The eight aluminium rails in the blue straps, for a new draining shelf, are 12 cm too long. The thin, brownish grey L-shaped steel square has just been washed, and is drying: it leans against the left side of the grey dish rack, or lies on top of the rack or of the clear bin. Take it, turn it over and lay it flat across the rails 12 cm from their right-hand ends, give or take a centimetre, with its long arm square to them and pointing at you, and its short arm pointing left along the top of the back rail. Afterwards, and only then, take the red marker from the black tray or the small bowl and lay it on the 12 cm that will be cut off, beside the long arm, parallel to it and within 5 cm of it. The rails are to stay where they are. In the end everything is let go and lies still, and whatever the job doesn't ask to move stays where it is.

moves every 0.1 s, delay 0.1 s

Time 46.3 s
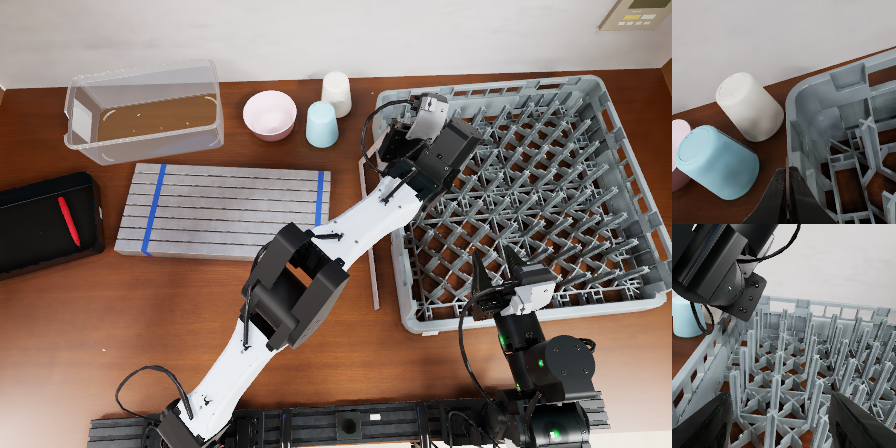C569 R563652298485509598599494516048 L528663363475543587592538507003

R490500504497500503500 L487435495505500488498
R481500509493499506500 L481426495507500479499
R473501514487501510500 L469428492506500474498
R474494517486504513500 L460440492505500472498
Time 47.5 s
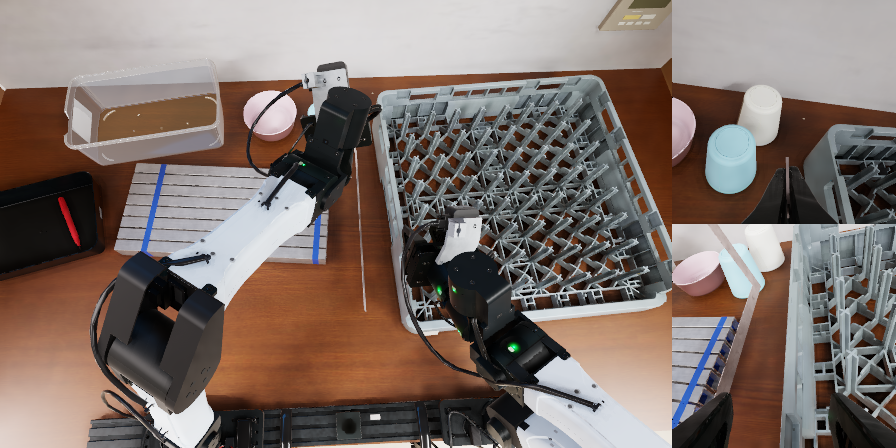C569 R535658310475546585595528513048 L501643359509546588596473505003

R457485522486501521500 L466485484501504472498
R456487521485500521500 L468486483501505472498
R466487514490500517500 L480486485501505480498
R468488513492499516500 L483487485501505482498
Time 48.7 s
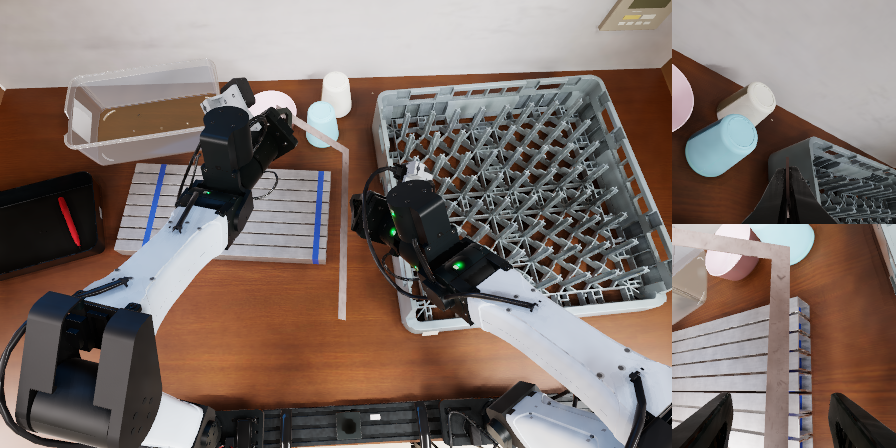C569 R513659320460562568581558495048 L480644355535536587569428502003

R486490509499499506500 L490486489503501493498
R485491509499499506500 L489487489503501493498
R488491508499500505500 L491487490503501495498
R490489508500500504500 L494487490502500497498
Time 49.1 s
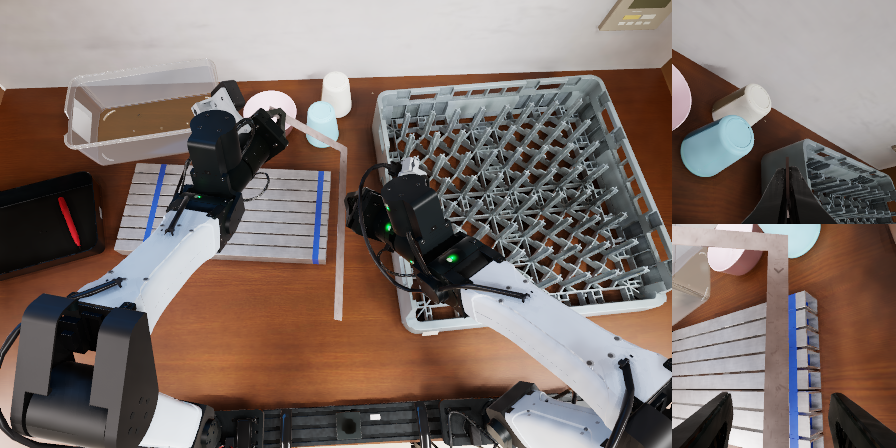C569 R511660321458563565580560494048 L477644355538533587565424501003

R492487507501500504500 L497485490503500498498
R493489506502500503500 L497485491503500499498
R493490506 L497486491
R494490506 L497486491
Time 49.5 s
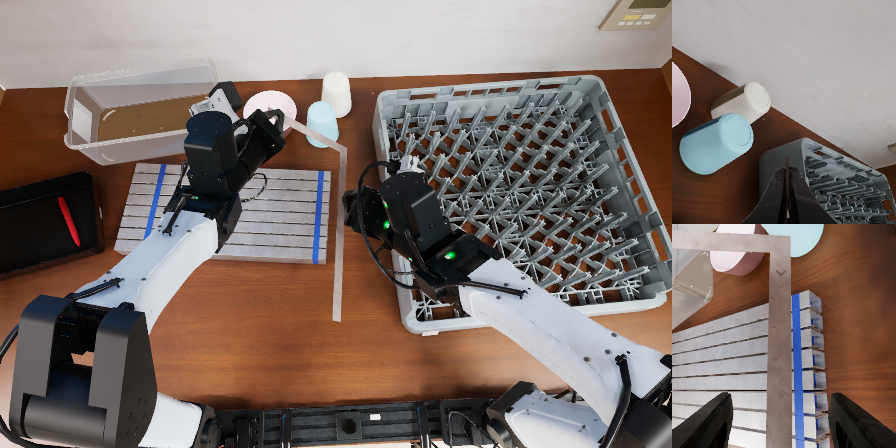C569 R510660322457563565579561493048 L477644354539533586563423501003

R494491505 L497487493
R496493503 L497493496
R497497501 L498500499
R498499500 L499504500
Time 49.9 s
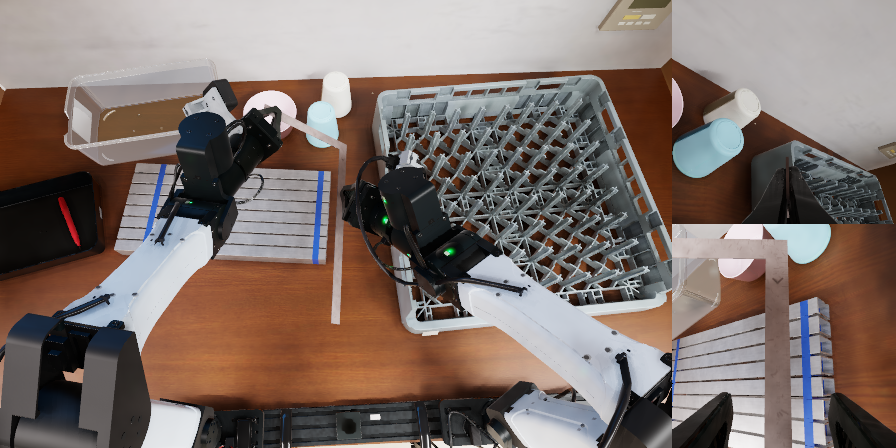C569 R509658323456561566578563493048 L476640352539530587563422499003

L500503500
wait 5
R495505509501499501500
R492509516502499502500
R494511514
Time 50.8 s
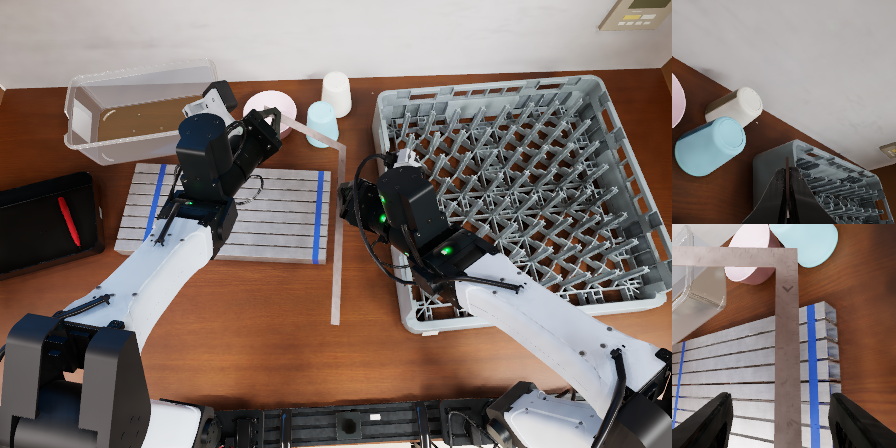C569 R507658325455559567577564495048 L476640352539530587563422499003

R497512512499500500494
R497507513500500501494
R497506514
R499508512
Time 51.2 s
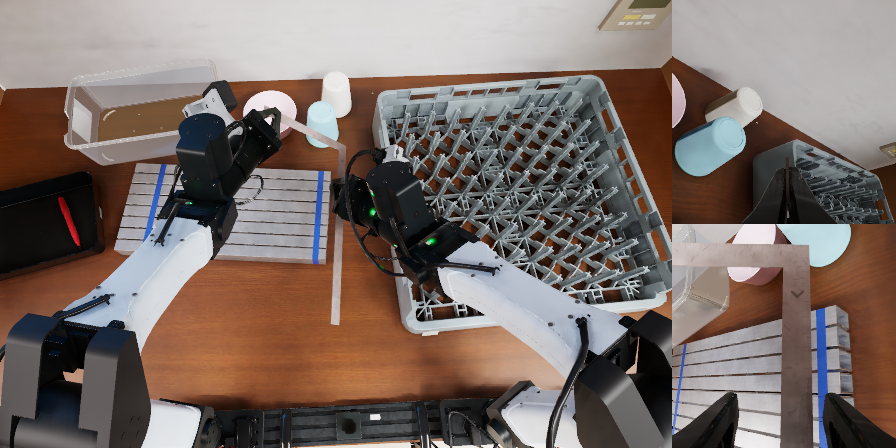C569 R504661329453558567576565496042 L476640352539530587563422499003

R501507511500501500500
R502505510
R503505510
R503505510
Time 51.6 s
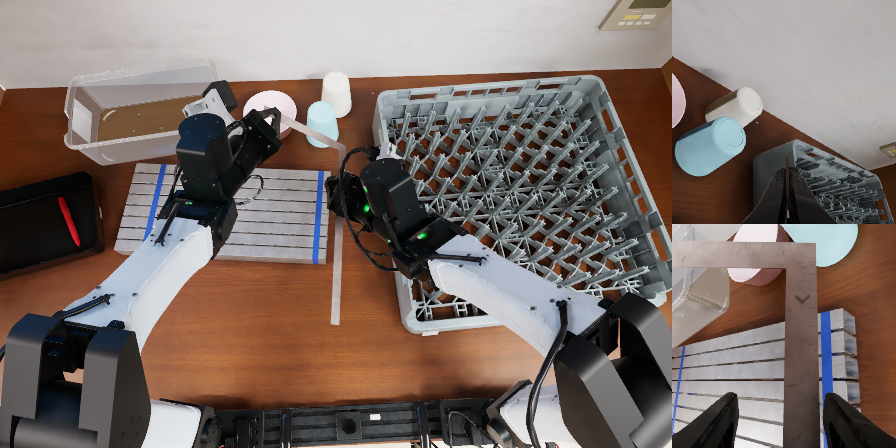C569 R501663331452558566575566497042 L476640352539530587563422499003

R503505510
R504504509
R505502507
R506501505
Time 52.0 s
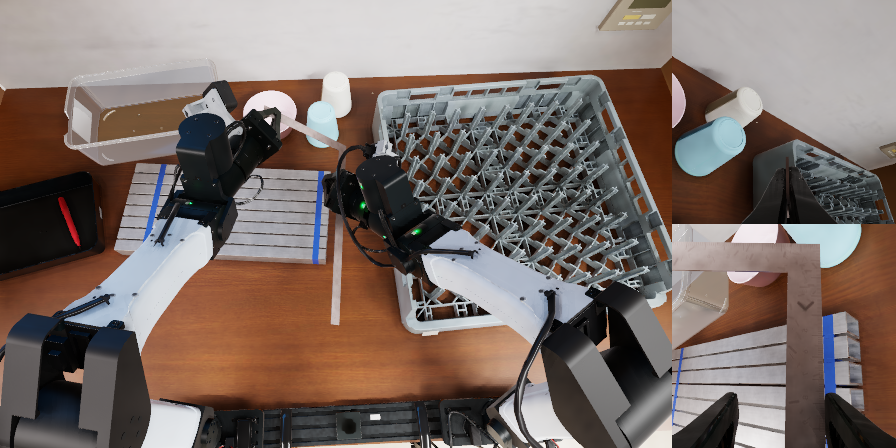C569 R500665333452558566575566497042 L476640352539530587563422499003

R507501505
R507501505
R506501504
R504501503
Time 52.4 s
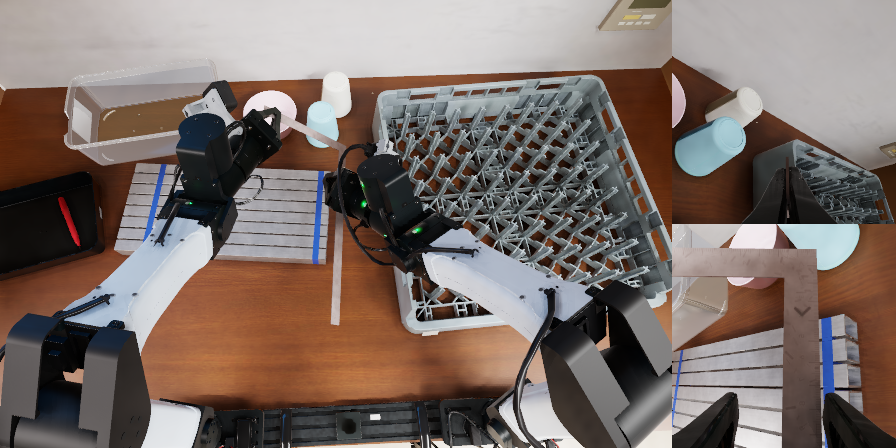C569 R501665334453558567575566496042 L476640352539530587563422499003

R502501501
hold
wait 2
R503502500501500500491
R505504499501500500491
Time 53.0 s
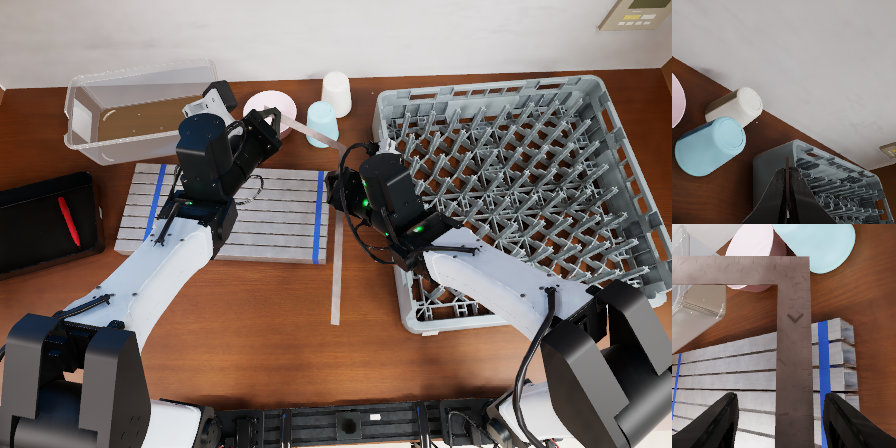C569 R502664334453557567575566496040 L476640352539530587563422499003

R506506498
R505509495498499498466
R504510494498499498466
R500505493499498499484
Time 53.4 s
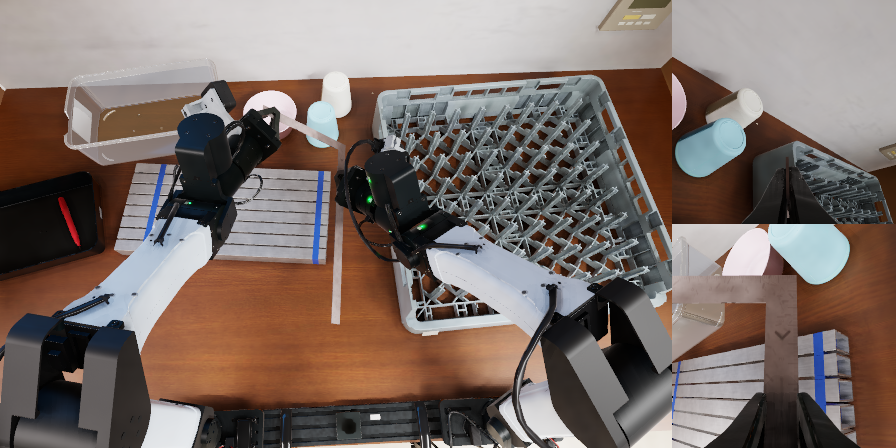C569 R504664336454557569575566496016 L476640352538530587562422499003

R499505492499498499484
R498505492499498499484
R499505493
R500505494
R500505494
R500504495
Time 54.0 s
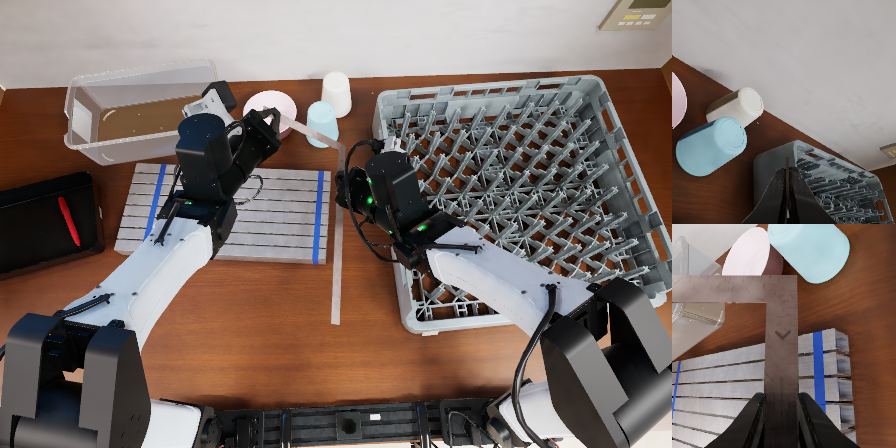C569 R504665336454557568575566495016 L476640352539530587563422499003

R500502496 L500498500
R500501497 L500496501
R499500497 L500496501
R499500497 L499496501
R499500498 L499496501
R499500498 L499496501
R499500498 L499496501
R499500498 L499496501
R499500498 L499496501
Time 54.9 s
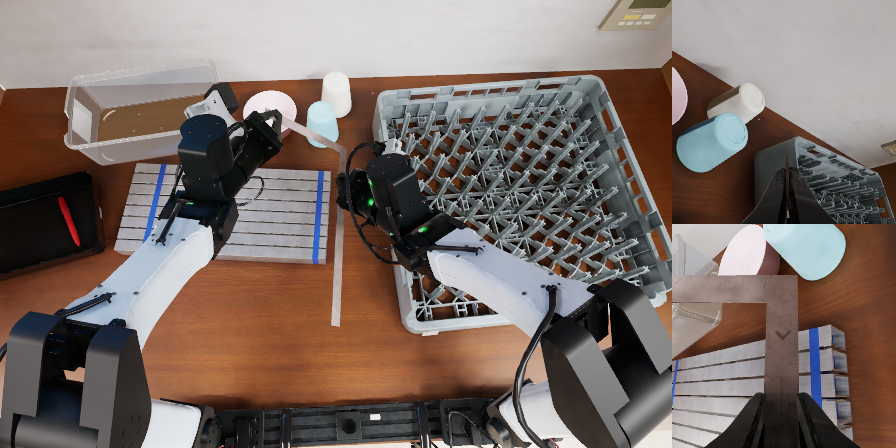C569 R504665335454557568575566495016 L476641352539531587563422500003

R499500499 L499496501501499500538
R498500499 L499496501501499500539
R498497501 L499497501501500500523
R499490507501504504490 L499497501
R499491507501504505490 L499497500
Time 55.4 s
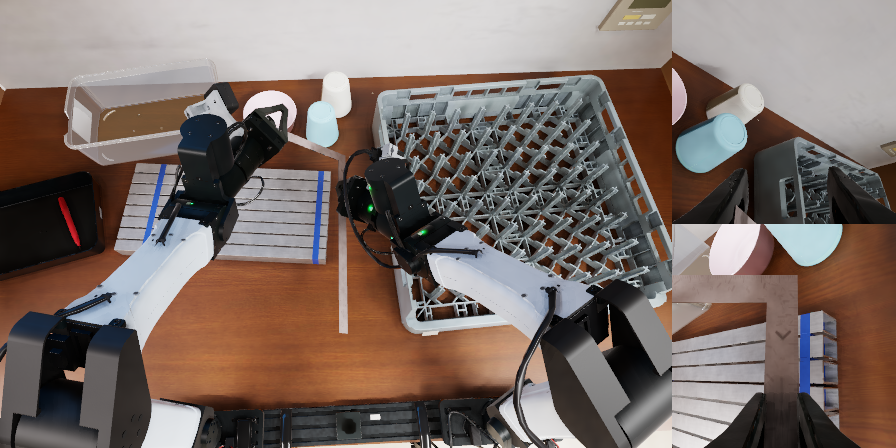C569 R504668333454560565578563498016 L476641352539531587563422499040

R499491507501504504490 L499497500
R499492507501504504490 L493492493
R500493505500503503490 L487487486
R499494505500502503490 L480480477
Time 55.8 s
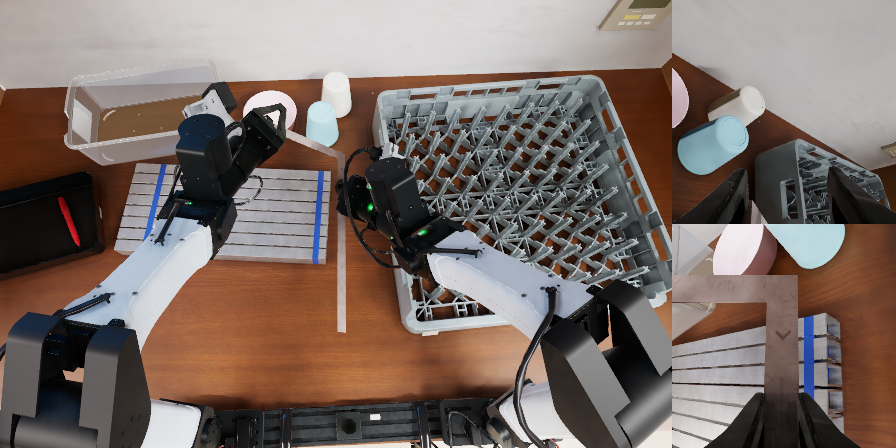C569 R504667333453559566577564497016 L475640352538531587563422500040

R499494505 L478479469
R500495504 L485491472498503500500
R495496503500501499490 L482505475494502502500
R489496502500501497490 L477515475490502504500
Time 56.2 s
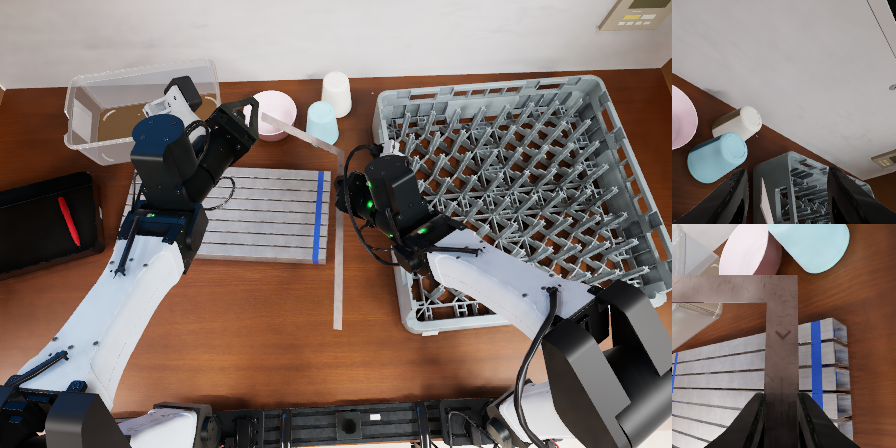C569 R503666334453558567575566496016 L466630346536528589563422499040

R485496501499501496490 L470516475490501506500
R484501501498501492490 L468514477491501507500
R486506502497502488490 L468516480491502507500
R486508503497502486490 L468517483491502508500
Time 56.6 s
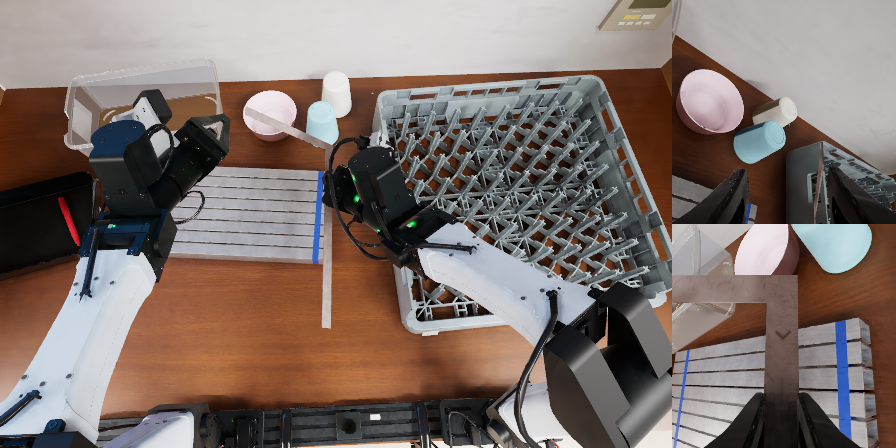C569 R497661334455561565578563496016 L452635339529542586568428513040

R492508504499502489490 L481509489495503506500
R493507505500502489490 L481503491497504506500
R492509504499502487490 L476503492496503506500
R487509503498501485490 L467507491495502507500
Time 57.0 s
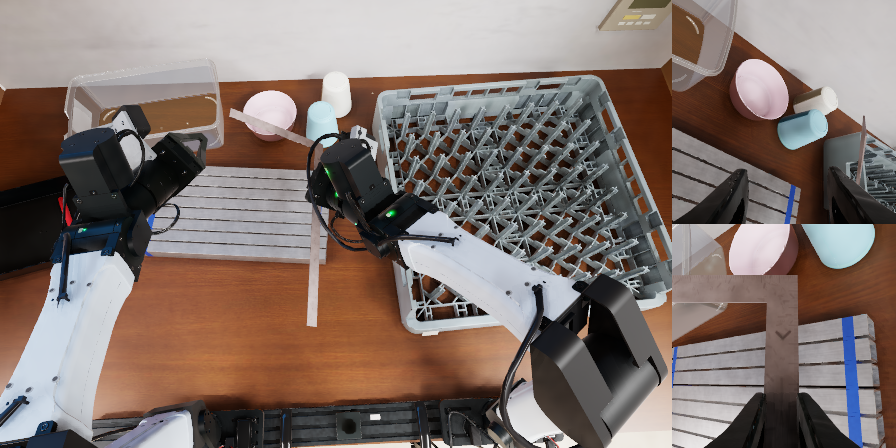C569 R493660334460565564582557494016 L443639335526551582572433519040

R491509503500501488490 L480504495497503506500
R492509504501501488490 L480509495495503506500
R493511504500501485490 L476516495493503506500
R489511504499501483490 L466521494491501507500
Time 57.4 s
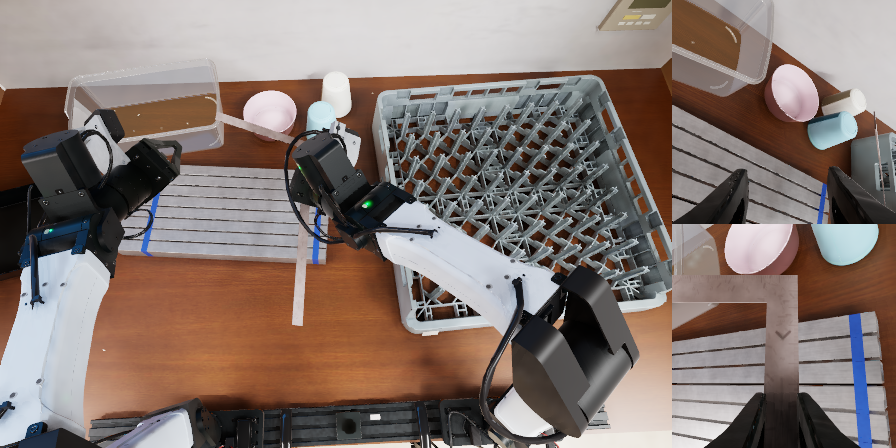C569 R489660334466570563587549493016 L433640333520557580576439524040

R492510503500500487490 L478517497493502505500
R492510504502500487490 L479515497494502505500
R493512504501501485490 L475516497493502506500
R489514504501501483490 L465521495491500507500
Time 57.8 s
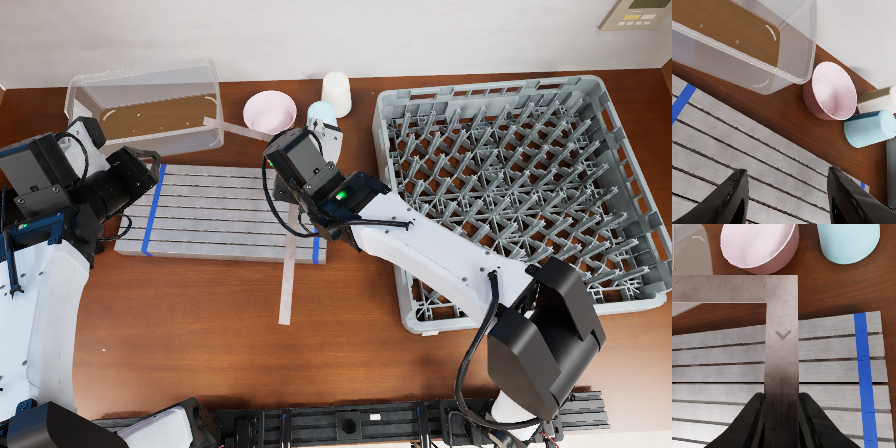C569 R484659334473573562592539493016 L423645331515564575579447530040

R493514503501500487490 L476518497493501505500
R494514504501500487490 L475518497492501506500
R495515504501501485490 L471519496491500507500
R491516505501501483490 L462523495490499508500
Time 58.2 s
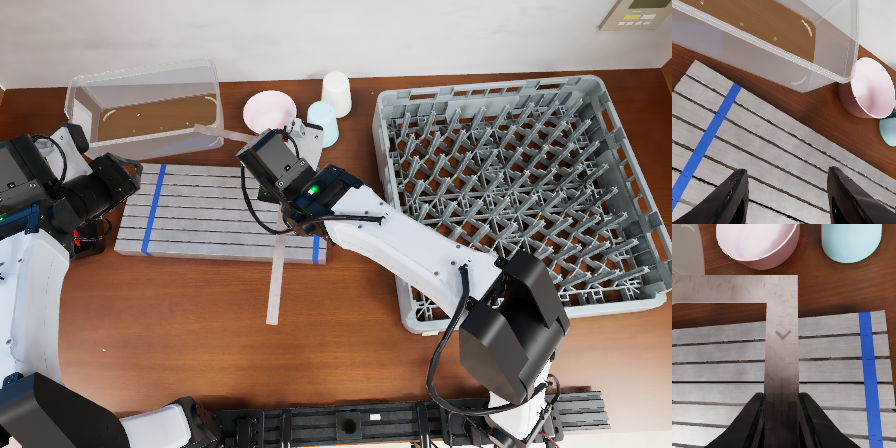C569 R480660335481576562595529493016 L412649329509571570582455535040

R494517503501500486490 L472520496492499506500
R495517504502500486490 L473521496492499506500
R497518504502501484490 L470522495491499506500
R494519504502501483490 L462526494489498507500
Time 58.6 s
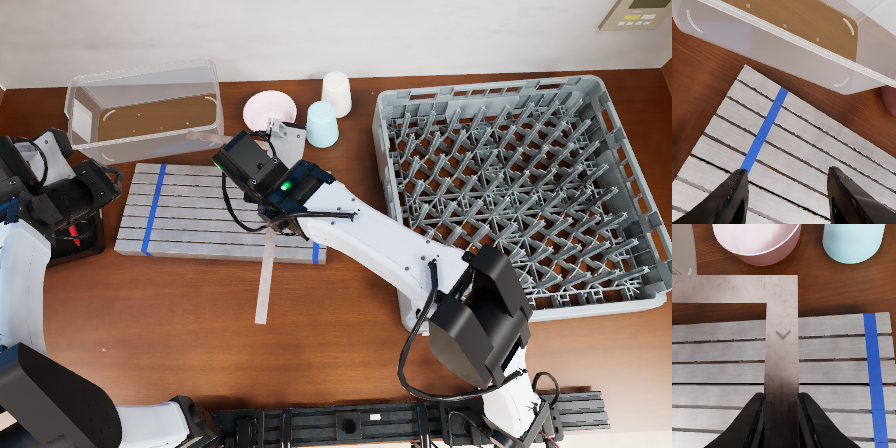C569 R476662335489578562598519493016 L402654328502576565584463540040

R496519503501500486490 L473522495491499505500
R496522503502500487490 L473522495491499506500
R496524504502501486490 L470523495490499507500
R494528504502501485490 L462527494489498507500
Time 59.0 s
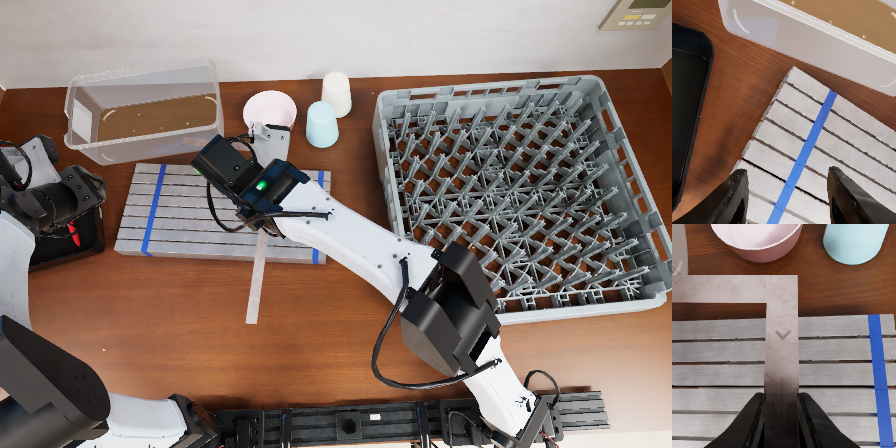C569 R472664336496578563599511493016 L391659327495581559585473544040

R496526502501500487490 L473524493490499505500
R499528501501500490490 L474525493490499505500
R500528502501501492490 L471525494490499506500
R499531503501501493490 L463529494489497507500
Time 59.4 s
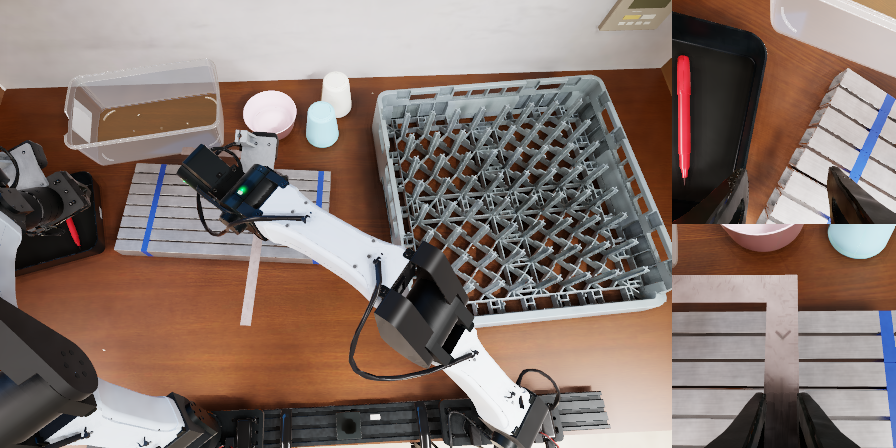C569 R470669335500578563600505493016 L383664325489584552586481547040

R500529502501501494490 L474526493490498505500
R502529501501500494490 L477524494491498504500
R504527500501501494490 L478521496493499504500
R507531498499501492490 L476522496493499504500
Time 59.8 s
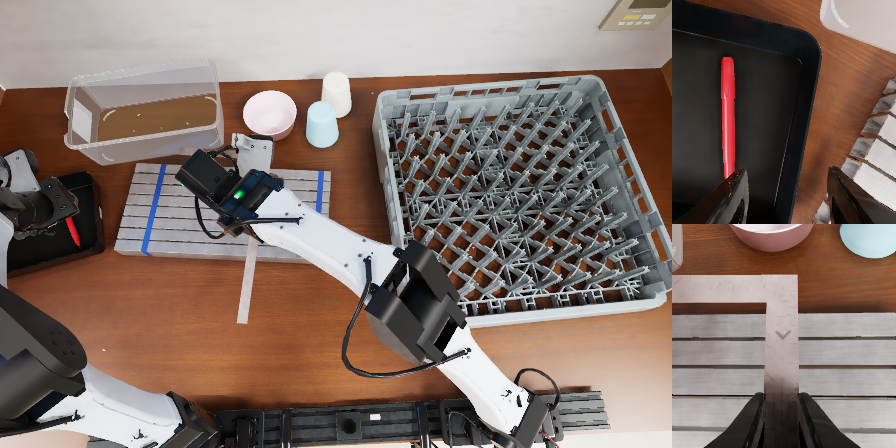C569 R467673337499577564600507494016 L374670324483587546586490551040

R509534496498501491490 L479524495493499503500
R509533496498501491490 L487518497494499502500
R509532496499501492490 L490516498496499501500
R509531496499501492490 L491515499
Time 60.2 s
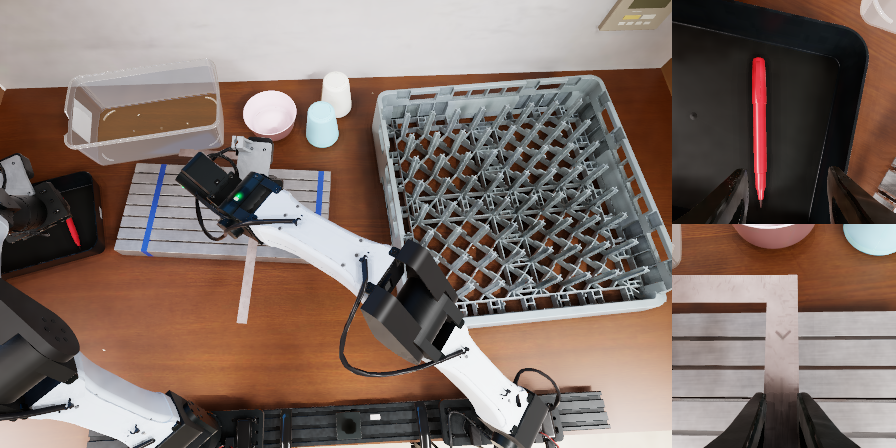C569 R467675337499576564600507494016 L368674323479589541585496552040

R510531496498501491490 L491516499
R510529496498501492490 L493518498497500499500
R510529497499501492490 L493517499497500499500
R510528497499501492490 L494516500
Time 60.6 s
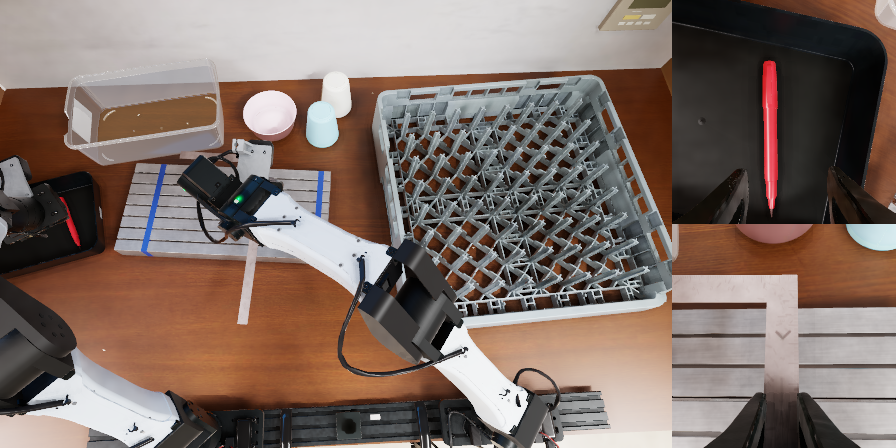C569 R466677337499576564600507494016 L366676323478589540585497552040

R511529496498501491490 L493516500
R511528496498501491490 L495514499
R511528496498501492490 L497513499
R511526496499501492490 L499511499
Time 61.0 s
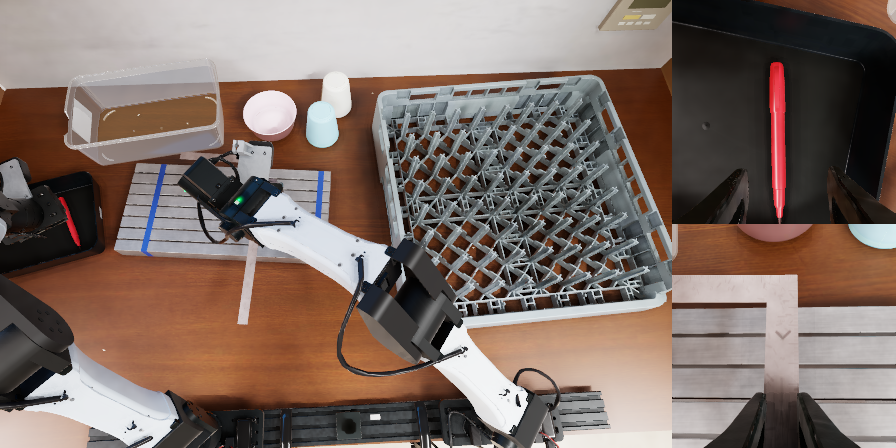C569 R466678337499576564600507494016 L364678323478589540585498552040

R511525496499501492490 L500510500
R511524496499501492490 L500510499
R511522496499501492490 L500510499
R509519497499500493490 L500509499
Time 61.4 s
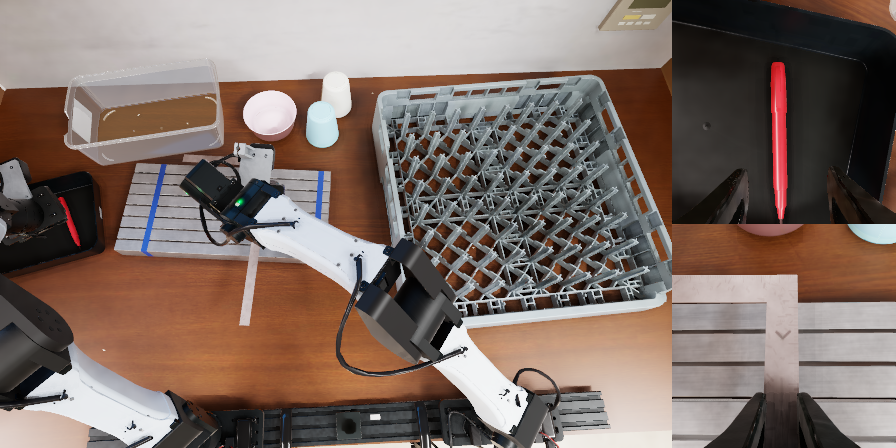C569 R467680337501577564600505493016 L364678323478589540585498552040

R505514498499500495490 L500506500
R503507499
hold
hold
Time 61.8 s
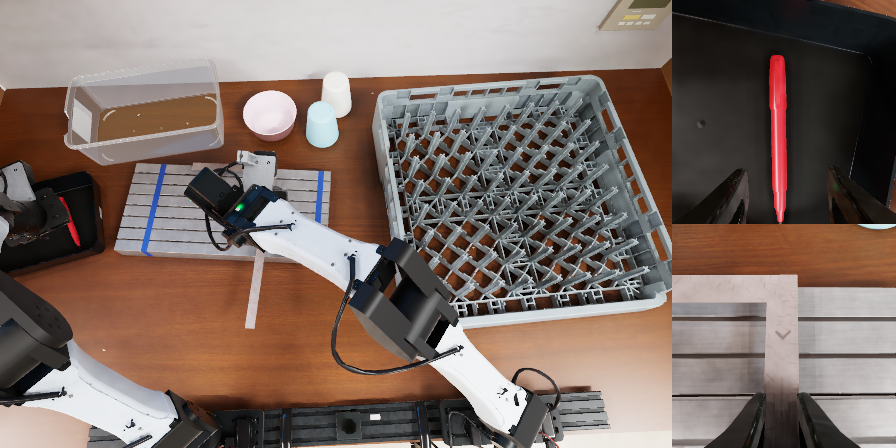C569 R469684336505577564600500493016 L364680323479590539585498552040

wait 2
R499503501
R498507502501499501490
R497509502
R499511501
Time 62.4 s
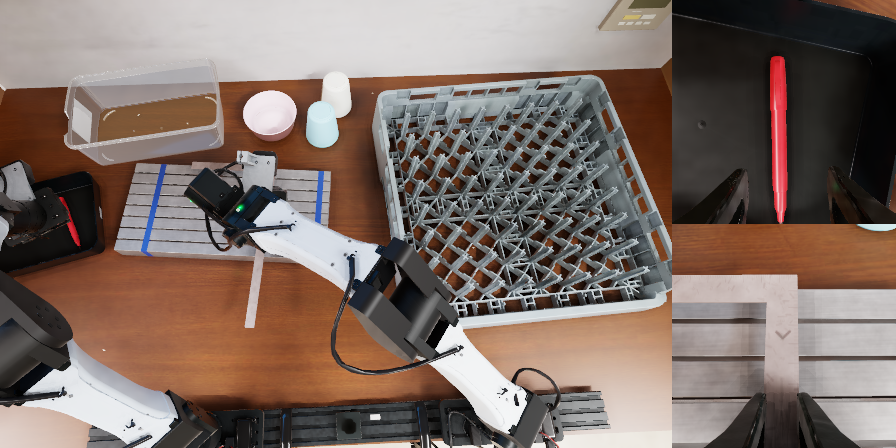C569 R469685337504577564600501493016 L364680323479590539585498552040

R498510502500500501490
R498511502501500501490
R498513502
R500511501
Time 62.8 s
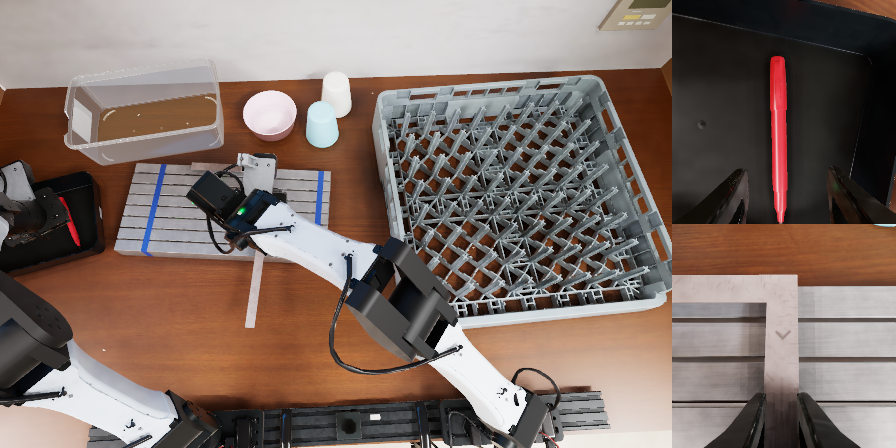C569 R468687337503576565600502493016 L364680323479590539585498552040

R500508501
R500504501
R499503501
R500503501
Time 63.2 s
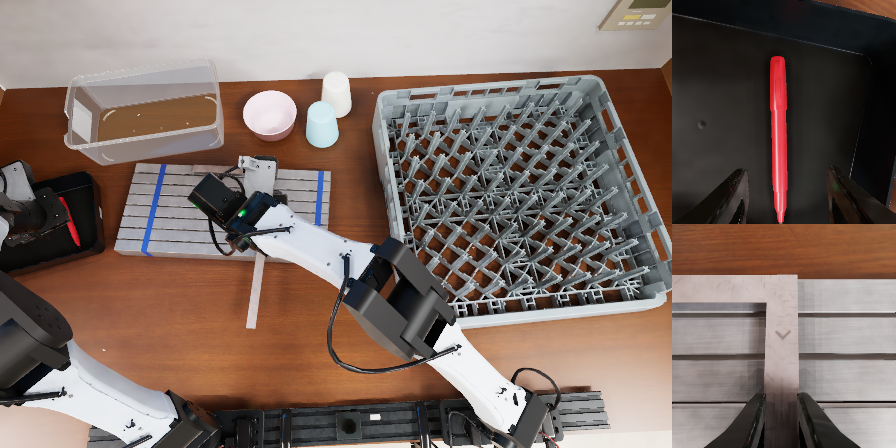C569 R468689337503576565600502493016 L364680323479590539585498552040

R500503501
R500503500
R500502501
hold
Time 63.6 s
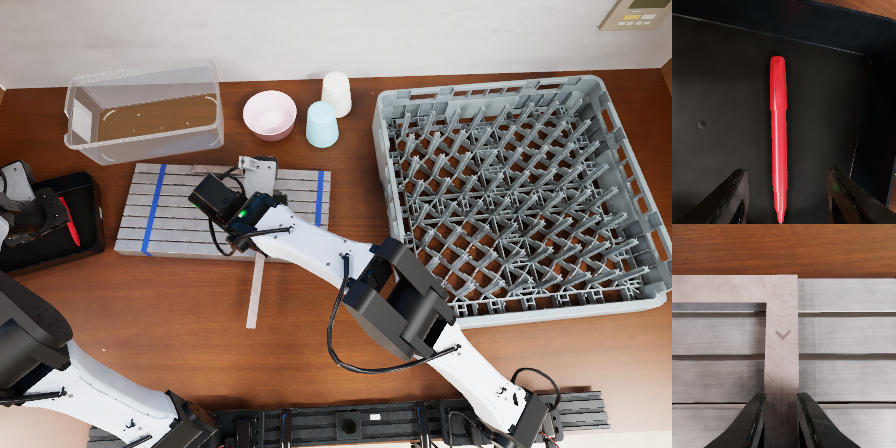C569 R468689337503576565600502493016 L364680323479590539585498552040

hold
hold
hold
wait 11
R499499500500500501532
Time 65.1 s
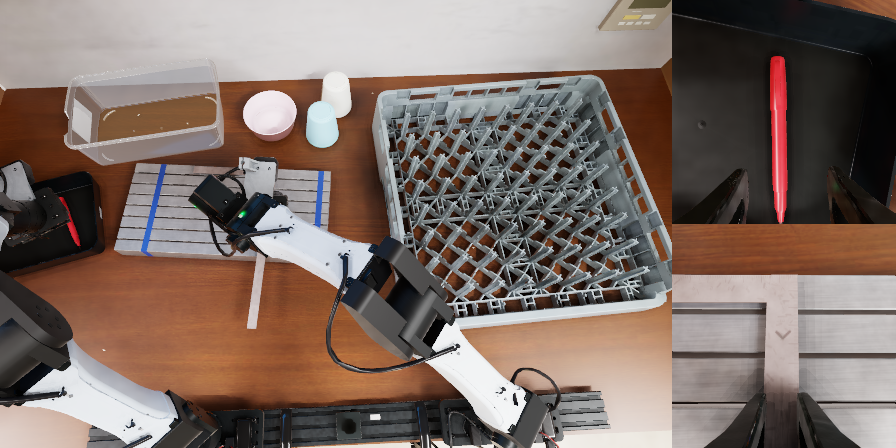C569 R468690337504576565600501493016 L364680323479590539585498552040

R499499500500500501532
R500499500500500501523
hold
hold
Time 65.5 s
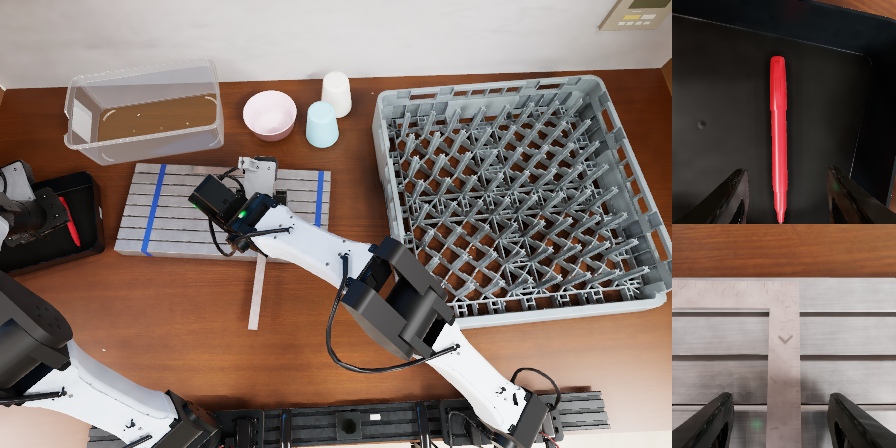C569 R468689337503576565600502493047 L364680323479590539585498552040

hold
R500490500501500502500
R499480501502500503500
R498466501503500505500
R497451502505500508500
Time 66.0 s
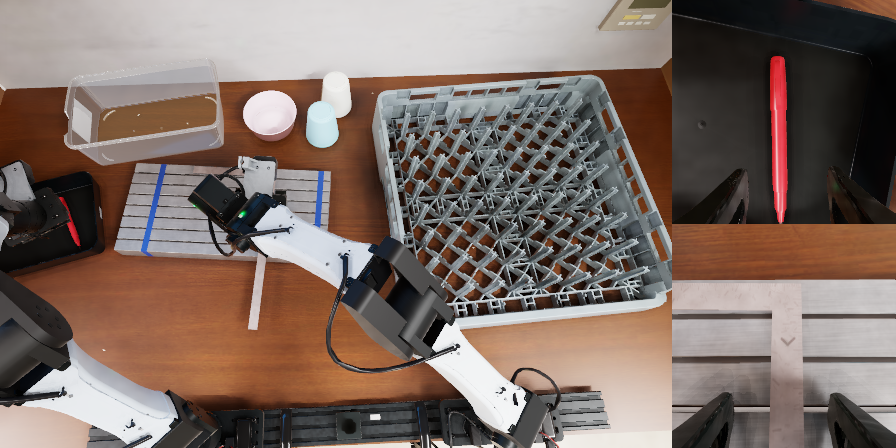C569 R467689337502575566600503493047 L364680323479590539585498552040

R497452502505500508500
R506448498505499506500
R516451494504499503500
R521456492503499500500
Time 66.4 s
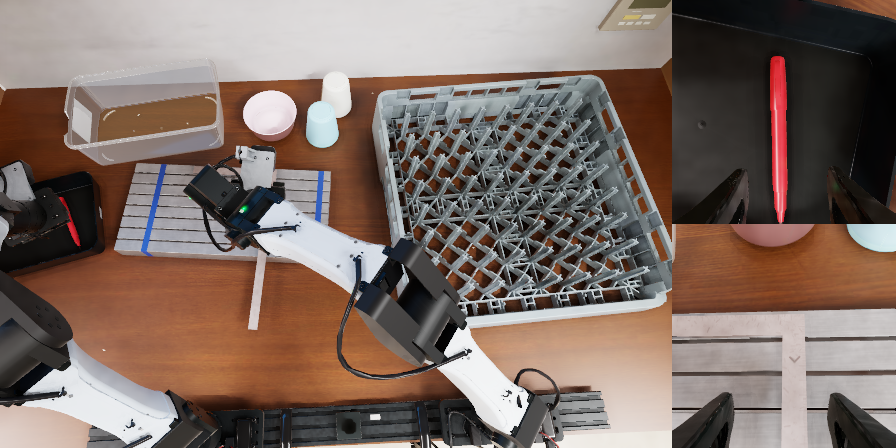C569 R468678337498573569599508494047 L364680323479590539585498552040

R526458490504498500500
R533462488504498499500
R539465487504499498500
R543466489504500498500
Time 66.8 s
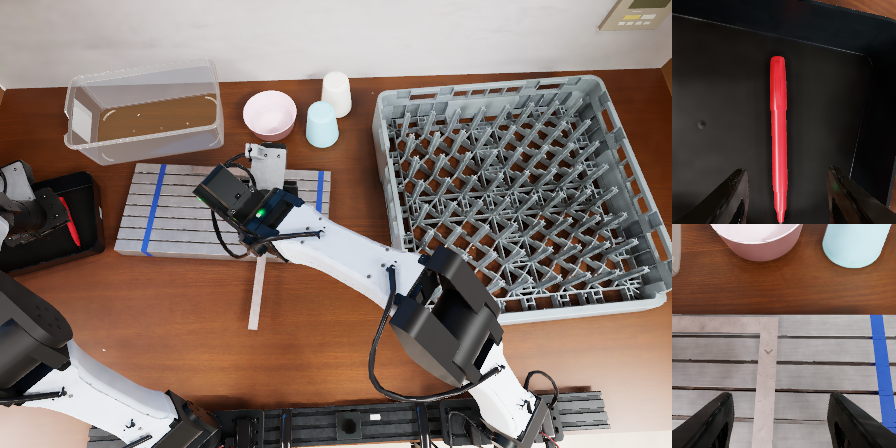C569 R474669333497572570600508497047 L364680323479590539585498552040

R545468490505500499500
R545471489505500499500
R546474488504499498500
R546476487504499497500
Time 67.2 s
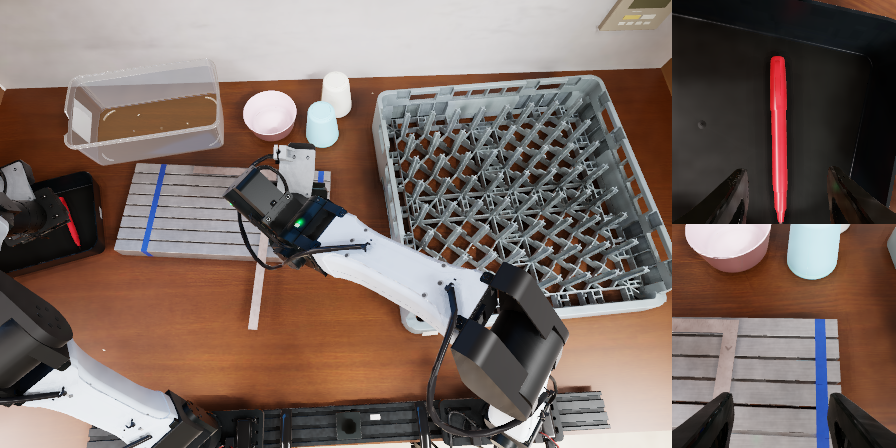C569 R487662329497569572600507498047 L364680323479590539585498552040

R546477487504499497500
R545478487504499498500
R545479487504499498500
R545481486504499498500
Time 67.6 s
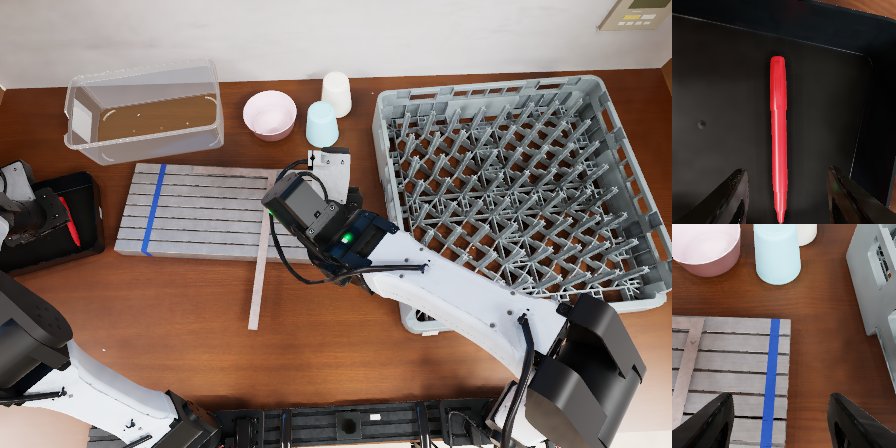C569 R500655324497567574600506499047 L364680323479590539585498552040

R545483485504499497500
R544485485503498497500
R544486485503498497500
R544487485503498498500
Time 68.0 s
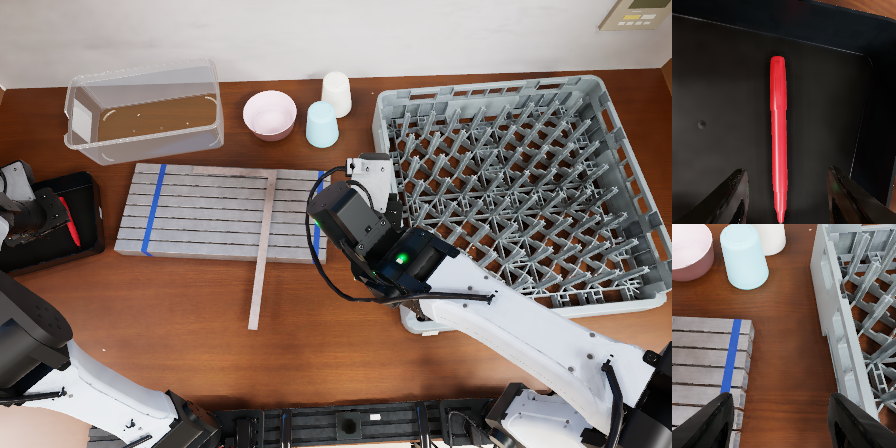C569 R514650320498564577600503500047 L364680323479590539585498552040

R542488484503497498500
R541489483502497498500
R539491483502497498500
R535494484501496498500
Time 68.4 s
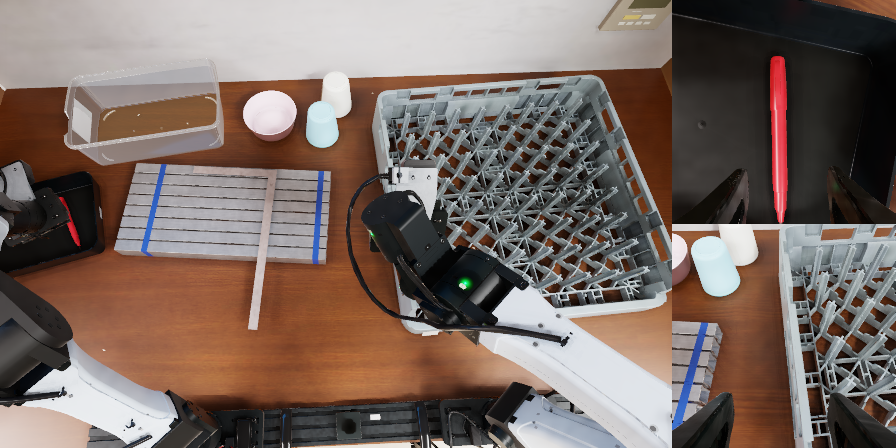C569 R528645315499560580600502500047 L364680323479590539585498552040

R530498485500496497500
R524501487499496497500
R519503489498496498500
R516504490498497498500
